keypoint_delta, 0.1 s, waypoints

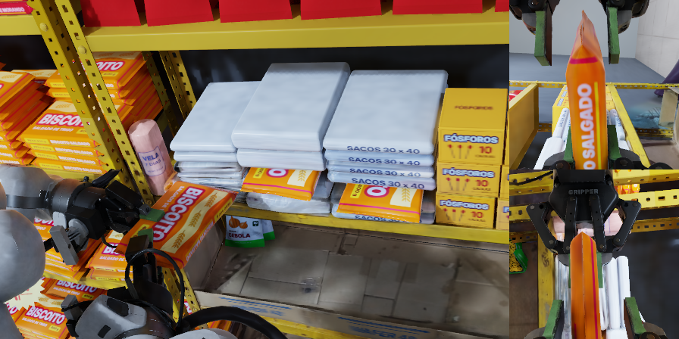R -303 635 640, -13 9 99, 4 -99 10, 52. L -307 651 716, 89 -1 -45, -4 99 -10, 25. Camera 1042, -13 62 78, 98 20 0

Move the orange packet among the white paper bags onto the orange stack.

R515499495500506499500498501 L461500511499476500497524496
